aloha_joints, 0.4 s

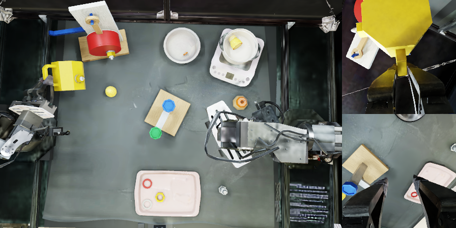R joints -2 -8 13 0 84 153, 5 -147 217, 0 0 -100, -90 -44 -1, 37. L joints -32 -40 74 63 91 20, 152 332 183, 90 -24 -37, 3 87 -48, 12. Camera 3 -17 860, 9 -1 -100, 3 -100 1
[-0.561, -0.694, 1.284, 1.098, 1.591, 0.345, 0.18, -0.029, -0.141, 0.229, 0.000, 1.463, 2.671, 0.55]

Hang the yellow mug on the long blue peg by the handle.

[-0.133, -0.721, 1.226, 1.017, 1.713, 0.818, 0.00, -0.029, -0.141, 0.229, 0.000, 1.463, 2.671, 0.54]
